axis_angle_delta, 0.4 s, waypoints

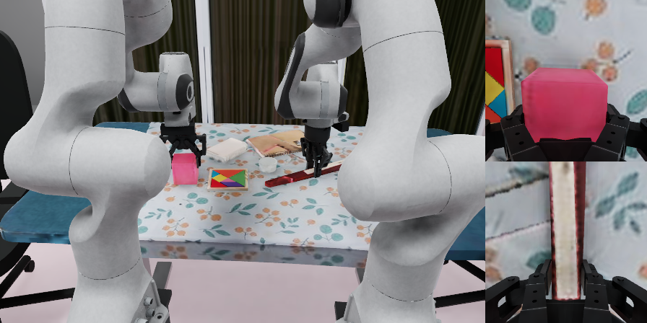R 576 -150 19, 0 1 -100, -85 -53 0, 30. L 516 236 51, 0 -2 -100, -13 99 -2, 65. Camera -532 -42 643, 87 9 -48, 10 -100 -1

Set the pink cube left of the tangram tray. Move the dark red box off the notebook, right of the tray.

right position: -0.4 0.1 0.0; rotation: -0.76 -0.48 0.44 0.4; gripper: 0.0
left position: -0.5 0.3 -0.2; rotation: 0.33 0.02 -0.94 1.6; gripper: 2.5
